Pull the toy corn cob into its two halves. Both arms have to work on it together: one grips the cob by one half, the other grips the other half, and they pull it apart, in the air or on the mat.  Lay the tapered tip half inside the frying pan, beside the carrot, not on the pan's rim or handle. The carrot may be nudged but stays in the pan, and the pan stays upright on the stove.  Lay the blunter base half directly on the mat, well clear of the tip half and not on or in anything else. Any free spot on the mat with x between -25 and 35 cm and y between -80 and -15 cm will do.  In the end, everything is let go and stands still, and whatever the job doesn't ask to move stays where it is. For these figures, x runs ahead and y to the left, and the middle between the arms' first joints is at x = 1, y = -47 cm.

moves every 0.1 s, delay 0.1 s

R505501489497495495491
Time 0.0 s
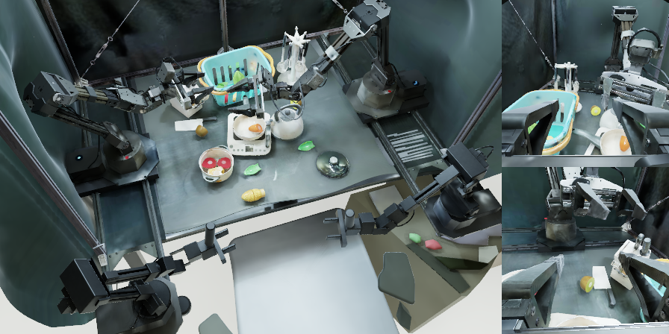C556 R480754484401505490489488599067 L464745494589498546454504589068

R510503478494491489491
R513500469492488486494
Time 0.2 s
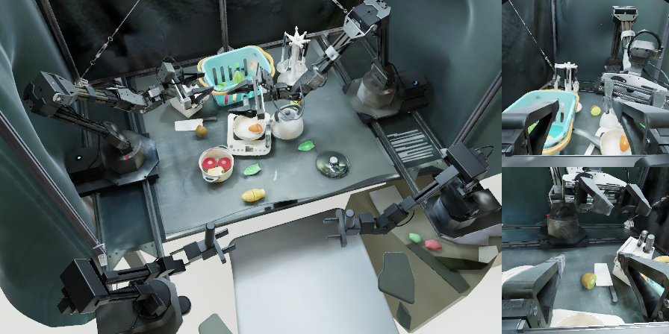C556 R480756482401510487486489598063 L464745494589498546454504589068

R515494466491487486500
R516493461492487486500
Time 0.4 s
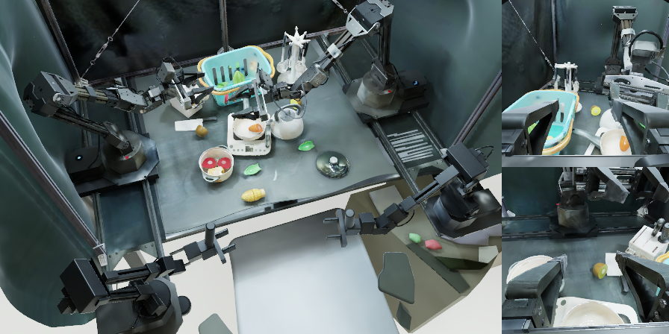C556 R482759478404519480479496598060 L464745494589498546454503589068

R515491460493488486500
R515490459494488485500
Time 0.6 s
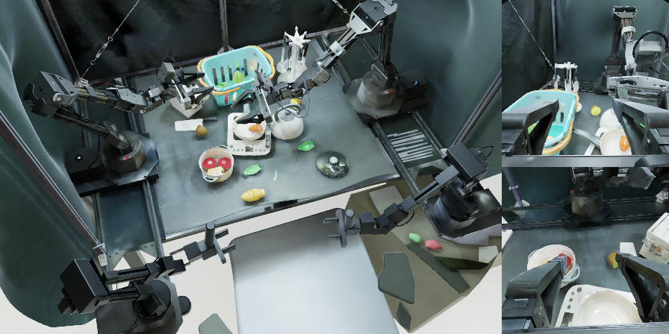C556 R485761473408529473472502596060 L464745494589498546454503589068

R515490458494488484500
R515490459495489484500
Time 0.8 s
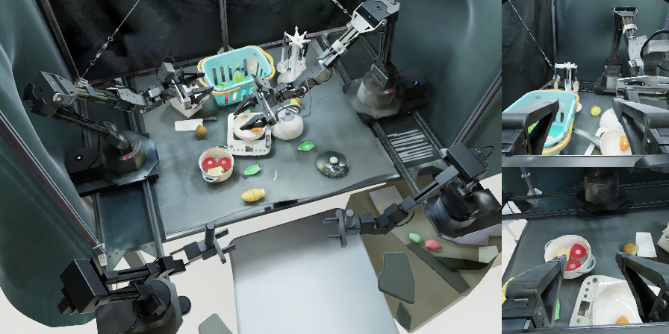C556 R488762466414538466466509594060 L464745494589498546454503589068

R515491460497490484500
R514492459498491484500
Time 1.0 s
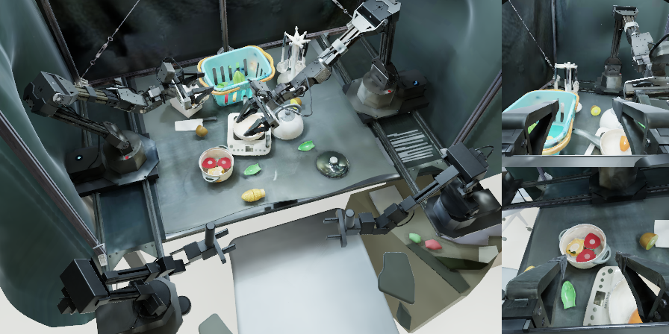C556 R491764460422547460462515591060 L464745494589498546454503589068

R515494458499492483500
R515502458501493482500
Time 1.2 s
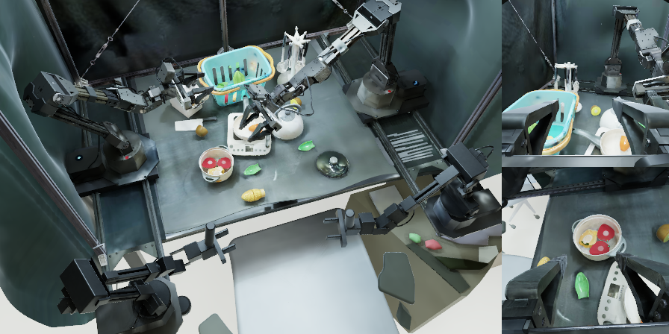C556 R494764454429555456460520589060 L464745494589498546454503589068

R515507459504493482500
R515509460506494482500
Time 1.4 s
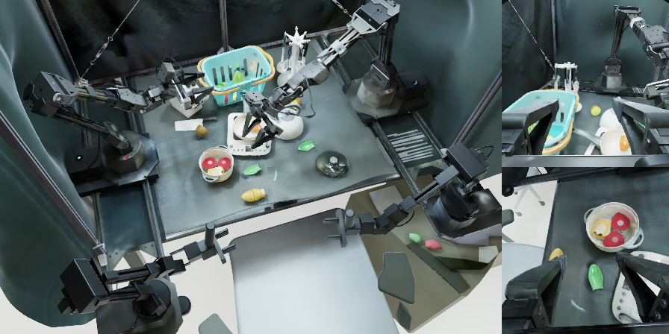C556 R497766448438564454459524588060 L464745494589498546454503589068

R515511460507495482500
R514513462509497483500
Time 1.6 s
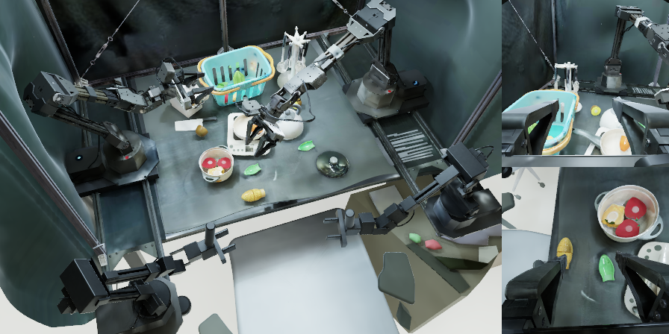C556 R499769442448573456460525588060 L464745494589498546454503589068

R513513463510498484500
R509506474507498490500
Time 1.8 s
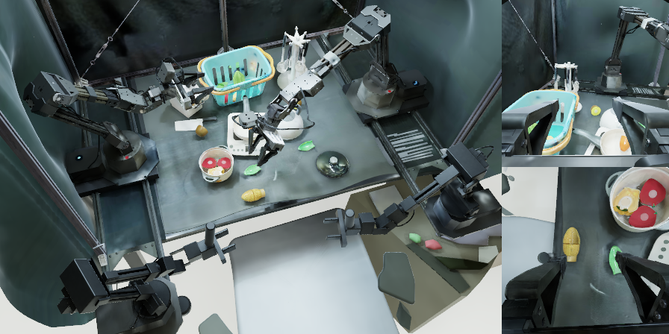C556 R502773436458581460462524589060 L464745494589498546454503589068

R506506479506500492500
R503506482506501493500
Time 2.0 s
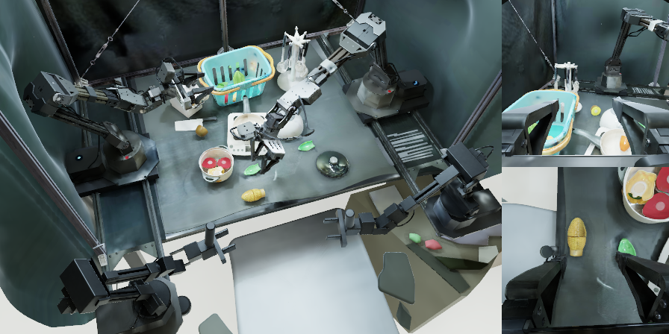C556 R504776432465586464462522590060 L464745494589498546454503589068

R505508481506501493500
R505501483504500496500
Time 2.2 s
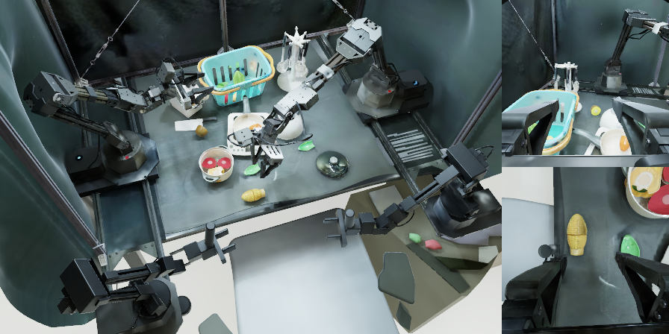C556 R504779431469590469465520592059 L464745494589498546454503589068

R503500486503501497500
R501500489503501497500
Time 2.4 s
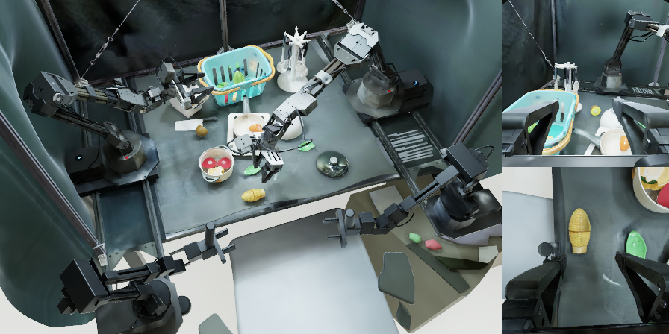C556 R506782429473592472466518592059 L464745494589498546455503589068

R500499489503501498500
R500498490503501499500
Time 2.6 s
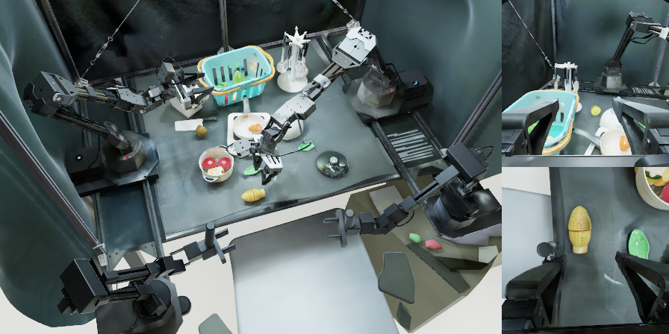C556 R506784428475594476467516593059 L464745494589498546455503589068

R501497489502501499500
R501496489501501499500
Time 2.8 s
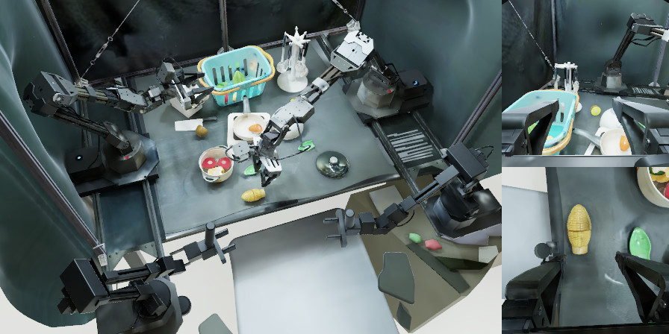C556 R506785427477595478469514594059 L464745494589498546455503589068

R500496491501501499500
R500496491501501499500
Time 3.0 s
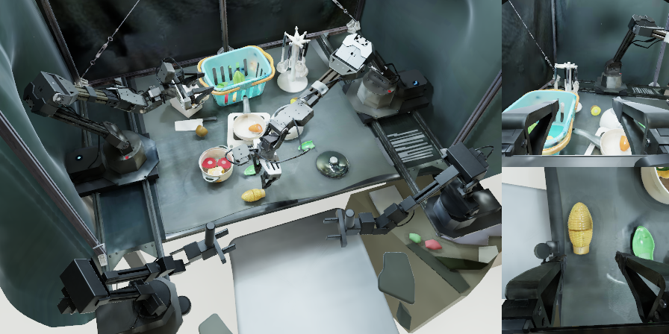C556 R506787427478596480469513594059 L464745494589498546455503589068

R500493491
R500491492
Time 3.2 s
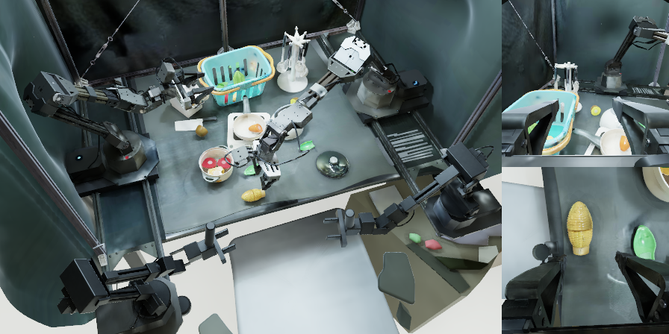C556 R507788426480596482470511595059 L464745494589498546455503589068

R499488492
R499488492498500502500
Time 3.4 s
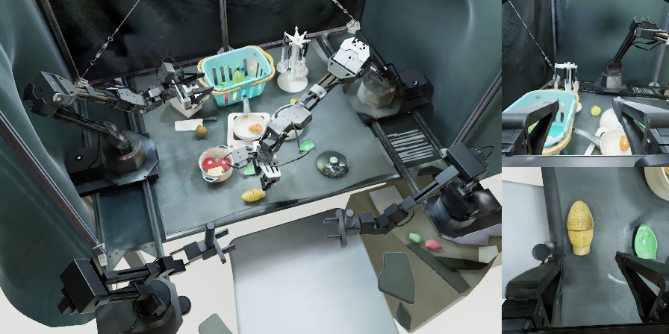C556 R507788426480596483470511595059 L464745494589498546455503589068

R499488493
R499488493498500502500
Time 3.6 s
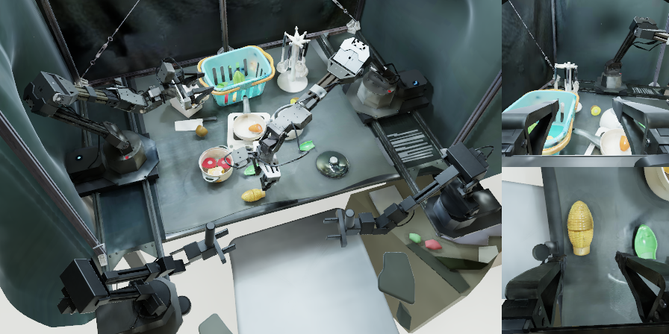C556 R507788426480596483471511595059 L464745494589498546455503589068

R499489494
R499492496
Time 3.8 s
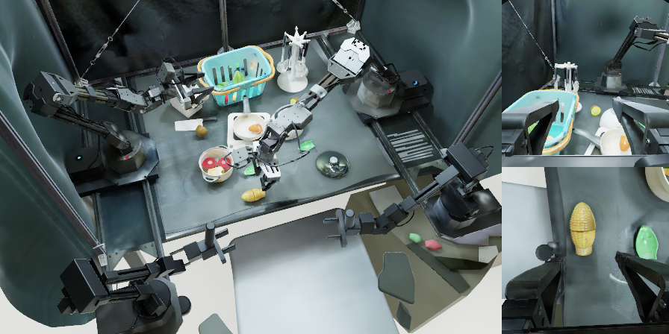C556 R507787425479596482471512595059 L464745494589498546455503589068

R500494498
R499496500
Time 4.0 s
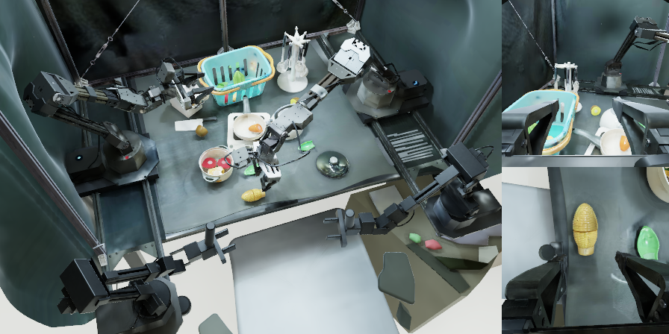C556 R507786424479596482470512595059 L464745494589498546455503589068

R500496499
R499496500
R499496500
R499496500
R499497500
R499496500
R500497499
R499498500
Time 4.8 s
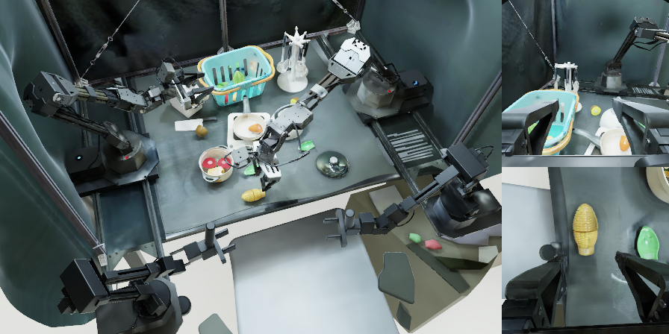C556 R507786424479596481470512595059 L464745494589498546455503589068

hold
hold
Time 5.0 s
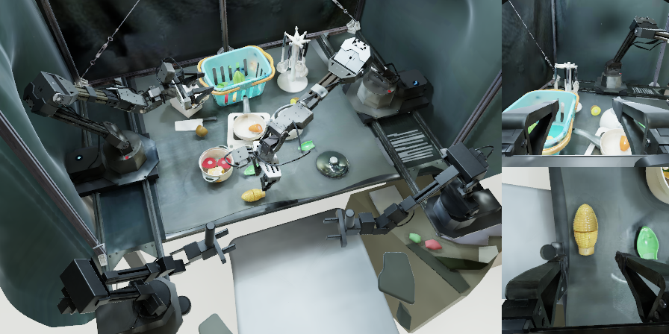C556 R506786424479596481470512595059 L464745494589498546455503589068

hold
R497510496
R496520492
R496527491
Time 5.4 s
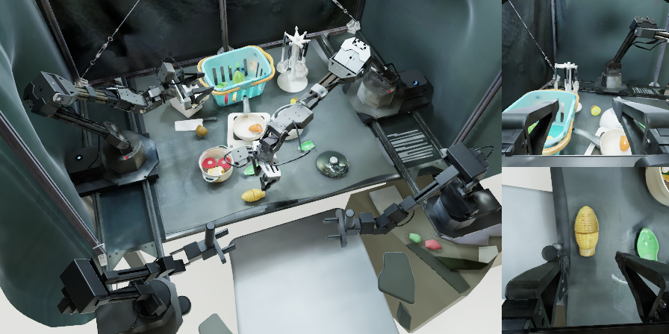C556 R506785423477595480470513595059 L464745494589498546455503589068

R500530495
R500529496
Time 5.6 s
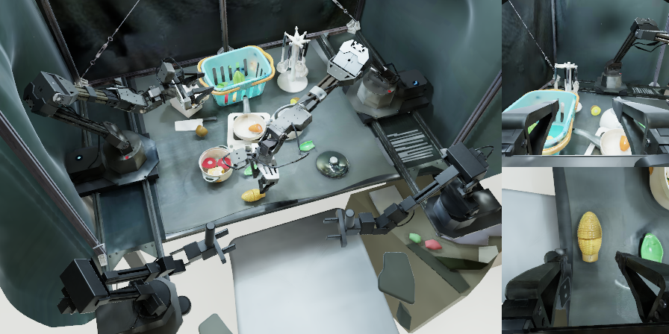C556 R505787422477595479471513595059 L464745494589498546455503589068

R500529497
R500529497
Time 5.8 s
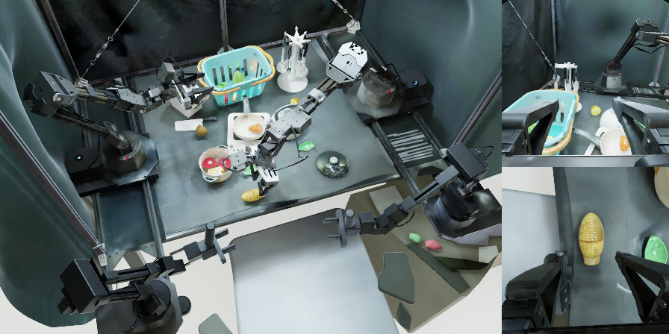C556 R504789421477595479470513595059 L464745494589498546455503589068

R500528499
R501526498
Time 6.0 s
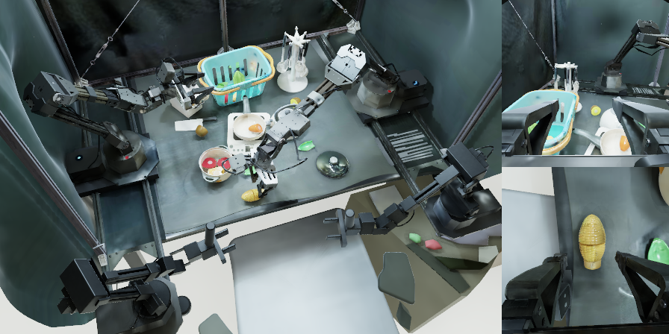C556 R504791421477595479470513595059 L464745494589498546455503589068

R501525499
R501525499
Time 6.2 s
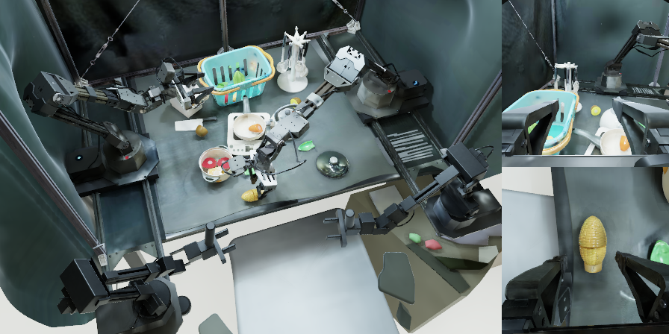C556 R503793420477595479470513595059 L464745494589498546455503589068

R501524499
R502523500
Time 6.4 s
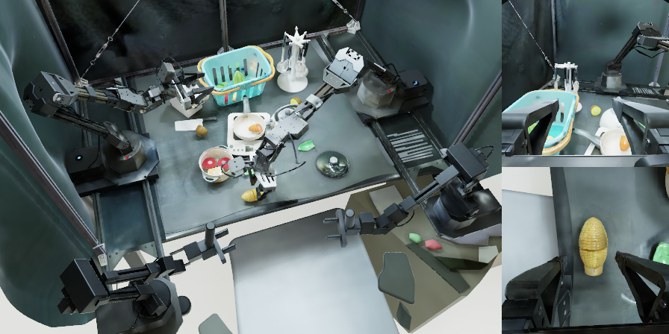C556 R503794420477595479470513595059 L464745494589498546455503589068

R502519501
R503516500
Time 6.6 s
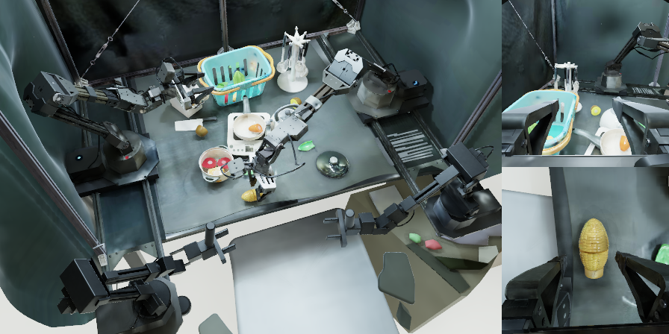C556 R503795420477595479470513595059 L464745494589498546455503589068

R503516500
R504517501
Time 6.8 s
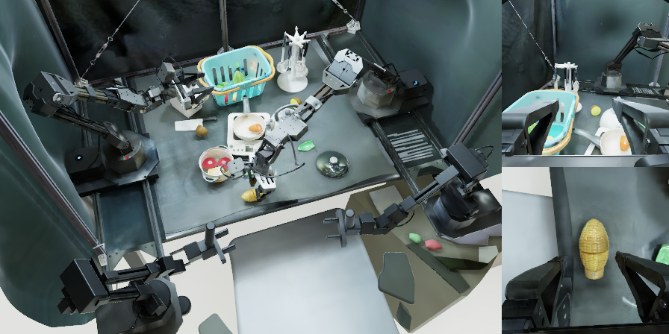C556 R502795420477595479470513595059 L464745494589498546455503589068

R504518502502500498500
R503512501
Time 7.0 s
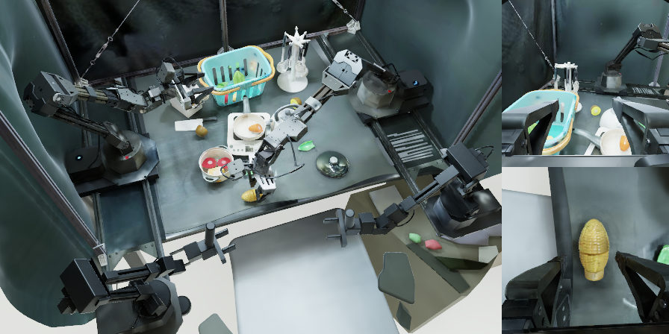C556 R502797420477595480470513595059 L464745494589498546455503589068

R503510502
R502507502
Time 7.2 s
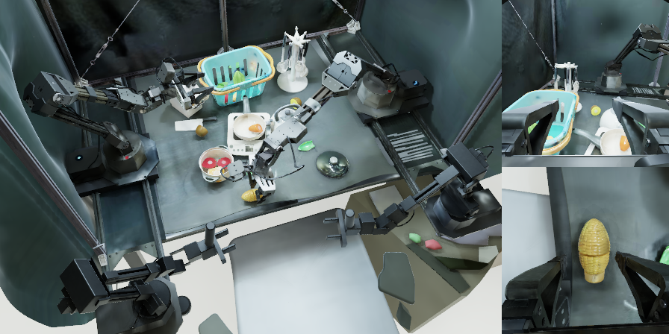C556 R503798420477595480471513595059 L464745494589498546455503589068

R502504502
R502502500
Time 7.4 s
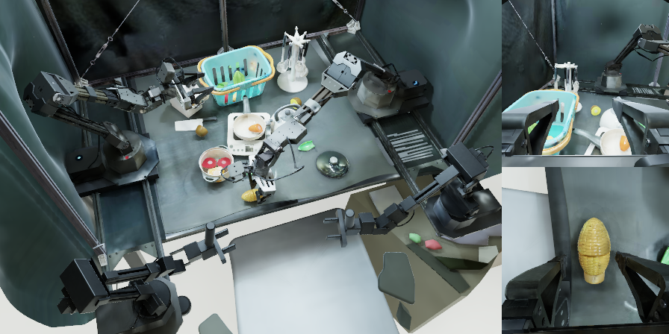C556 R503799420478596480471513595059 L464745494589498546455503589068

R501502501
hold
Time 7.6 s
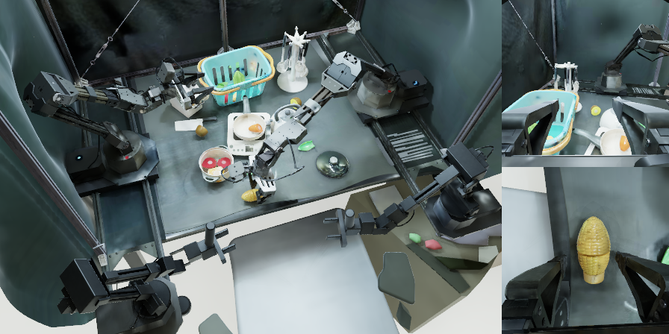C556 R503799420478596481471512595059 L464745494589498546455503589068

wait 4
R500500500500500500460 L512501491498503499500
R501501500500500500460 L524502482496506497500
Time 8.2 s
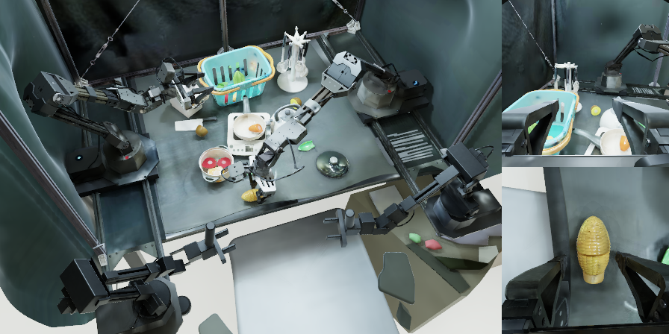C556 R503799420478596481471512595053 L464745494589498546455503589068

R501501500500500500460 L534500475494509495500
R500501501500500500467 L534501473494508496500
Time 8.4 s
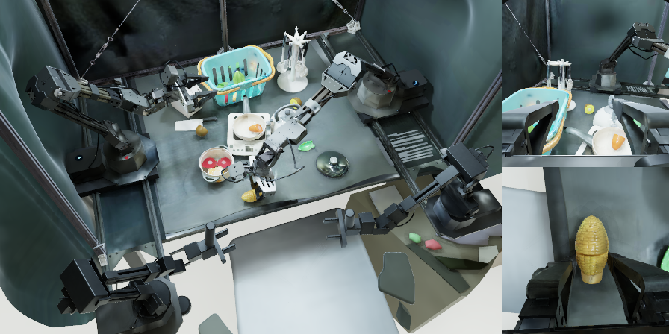C556 R503799420478596481471512595034 L469747490591499541459506591068

R501502501501500500468 L532503473495506497500
R500501501500501500468 L531505472495506498500
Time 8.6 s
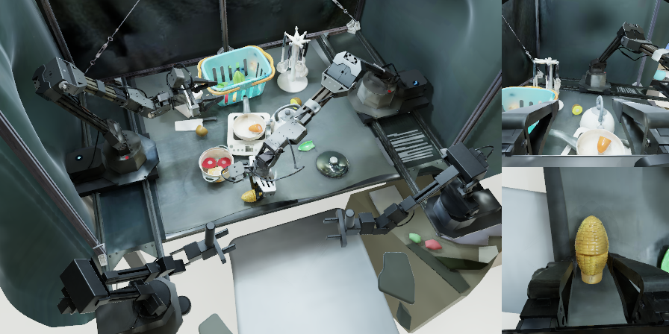C556 R503799420478596481471512595033 L474748485593499537463510592068

R501502501 L528507471496505499500
R501502501 L526508470497504500500
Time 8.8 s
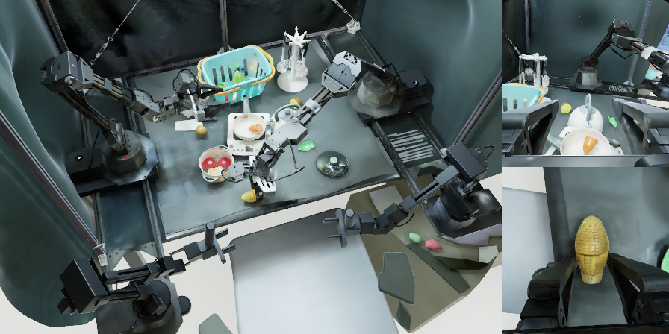C556 R503799420478596481471512595033 L479749480594499534467513593068

L524510469497504500500
R504491505501500500490 L522511467498503501500
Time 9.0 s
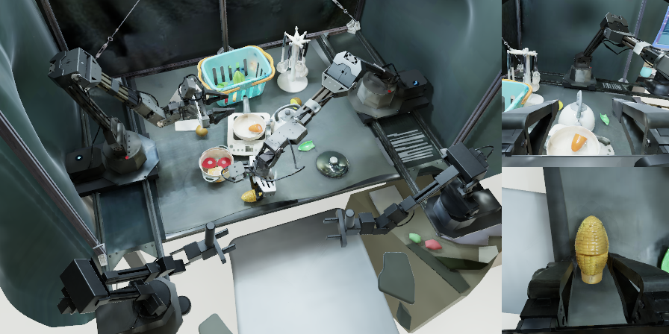C556 R503800420478596481471512595033 L483752475595501531469514594068

R506480509502501500490 L519512467499503502500
R508469510502501501490 L518513465500503502500
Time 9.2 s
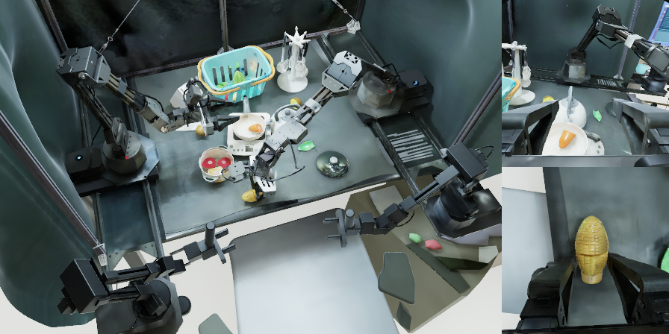C556 R504799421478596481471512595033 L487755469596503529471514595068

R506462513502501502490 L515514466501503502500
R504456513502501503490 L512515466501502503500
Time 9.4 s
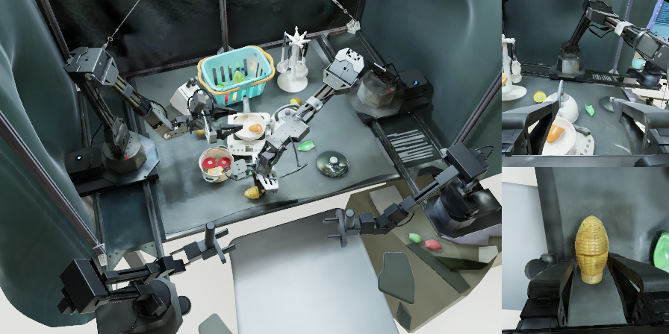C556 R506798423479597485472509596033 L490758463596505527472513595068

R504455515502502504490 L511516465502502503500
R504458518502502504490 L509517464503502503500
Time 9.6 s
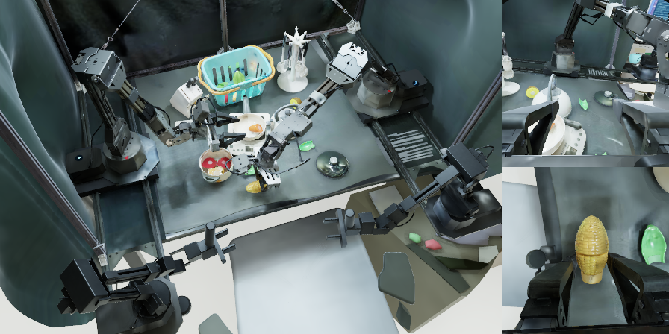C556 R507792426479597487473507596033 L491761457596508526473511596068

R504460520501501504490 L507518464504502503500
R503463523502501503490 L505517464504502504500
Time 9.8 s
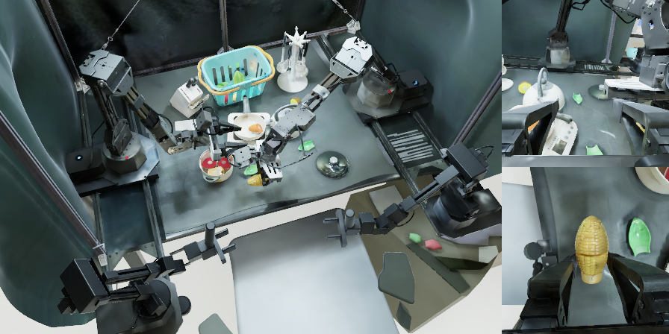C556 R509788429477597489474505596033 L493765451596510525475508596068

R502467528502502503490 L508518466504502504500
R500470531502503503490 L510519468505502503500
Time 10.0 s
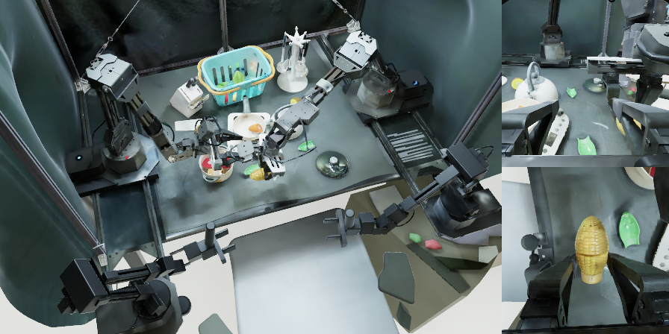C556 R510784432477597491473503596033 L493769444596512524476505597068

R498472530502503504490 L511517474505502502500
R497478523501502503490 L508510482503501501500
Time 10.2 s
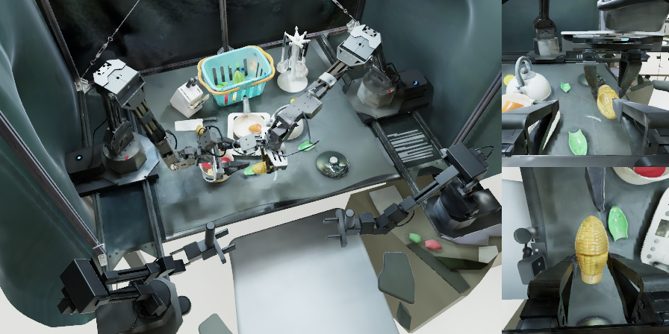C556 R511780437476597493474501597033 L495773439596514523477500597068

R496483514500502503490 L512503492
R496488507 L515500499
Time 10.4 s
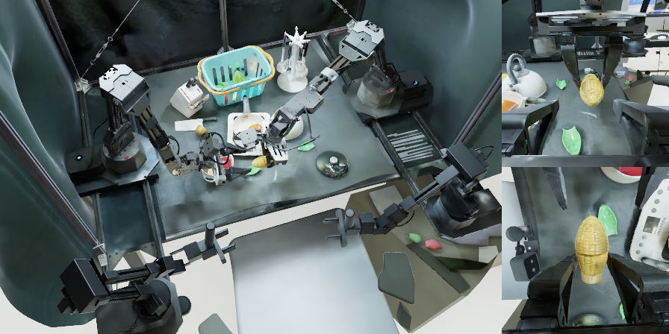C556 R512779440475597494475500597033 L496776437596515522478498597068

R496489504 L516498502
R495489504 L514497505
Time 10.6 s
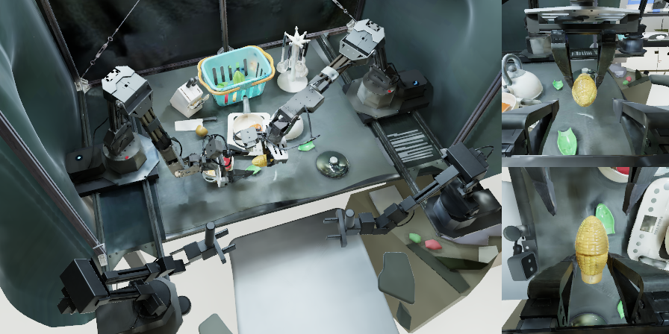C556 R512779441475597495475499597033 L499776436596515522478498598068

R495488503 L512497504
R495487503 L511496503
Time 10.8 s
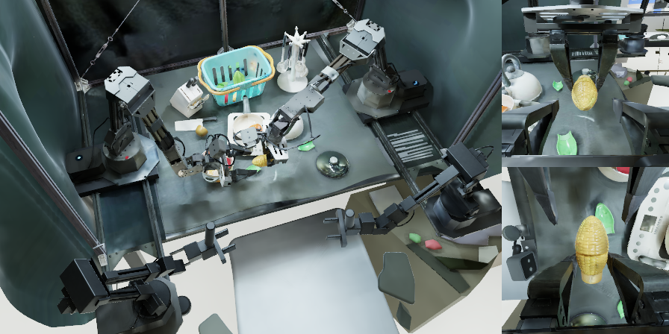C556 R512778441475597495475499597033 L501777436596515522478498598068

R496490502 L510497503
R497493501 L510496504
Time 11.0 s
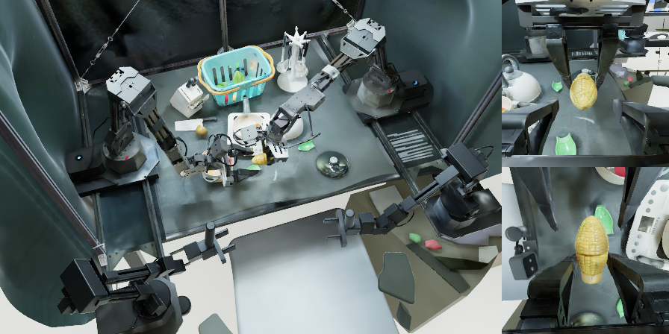C556 R511777441474596494476500597033 L502777437596515522478498598068

R498497501 L510496504
L508496503
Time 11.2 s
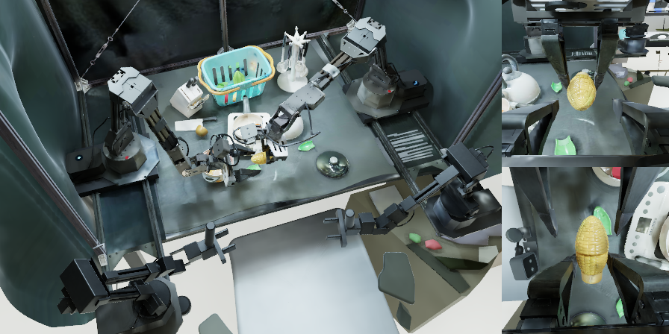C556 R511776441473596494476500597033 L504777437596515522478498598068

L505495502
L503495501
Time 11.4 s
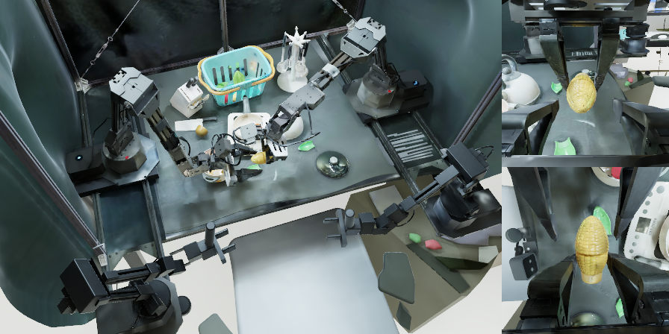C556 R511776442473596494476500597033 L504777437596515522478498598068

R499498499 L502494502
L502494502
L502495502
L502495502
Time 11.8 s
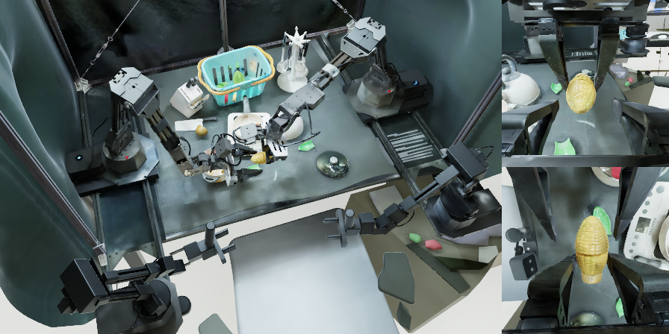C556 R511776442473596494476500597033 L505777437596515522478498598068

L501496501
L501496501
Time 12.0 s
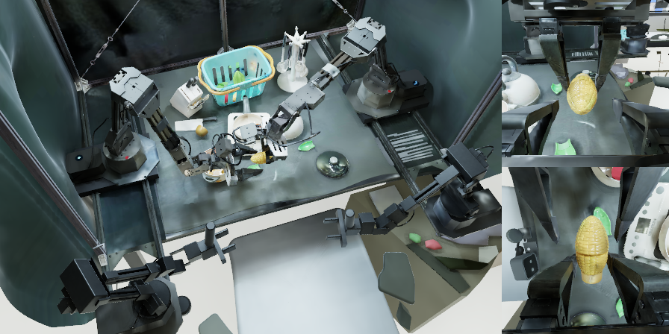C556 R511776441473596494476500597033 L505777438596515522478498598068

L501497500
L500497500
L500497499
